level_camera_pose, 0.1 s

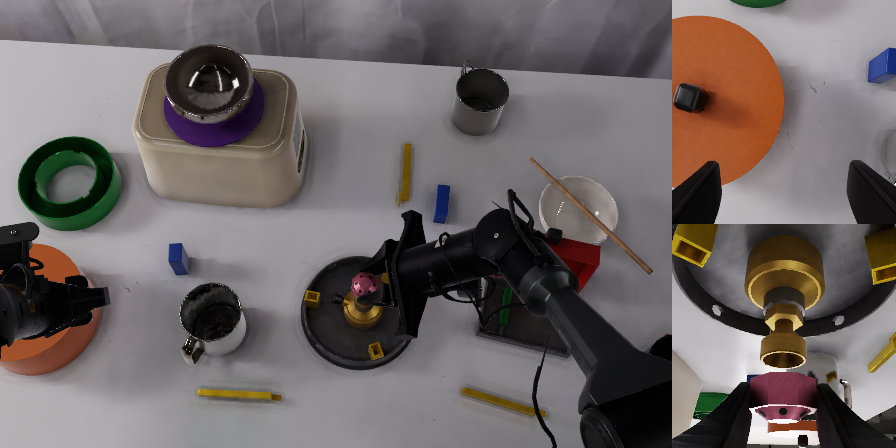R 46 867 330, -66 75 7, -9 2 -100, 35. L -337 794 280, -7 92 40, 99 0 17, 67. Camera 981, 0 90 44, 100 0 0
R511717333434575507491502400035 L416699320493592540599500517067

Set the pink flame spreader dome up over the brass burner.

R511717332434575506492501400000 L416699320493592540599500517068
